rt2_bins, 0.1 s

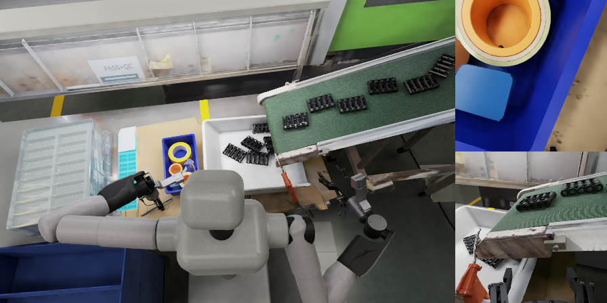R 263 -426 274, 90 36 -24, 37 -93 0, 70. L 226 308 25, 0 -1 -100, -86 -51 0, 38. Camera -179 -27 1287, 48 1 -88, -2 -100 -2

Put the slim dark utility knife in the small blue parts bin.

0 128 128 128 128 128 128 0 128 128 128 128 128 128 116
